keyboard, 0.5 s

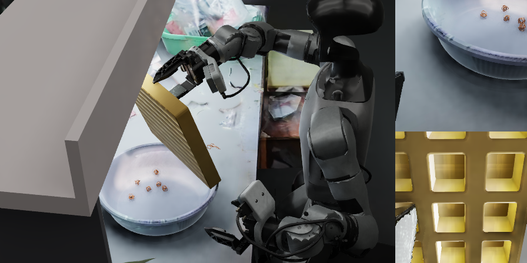R -69 589 915, -76 36 -55, -28 -93 -22, 54. L 48 758 734, -75 28 60, 62 -2 79, 82. Camera 917, 0 60 80, 100 0 0

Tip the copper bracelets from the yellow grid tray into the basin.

R> d50 f52 w76 i16 q13 l17 x41
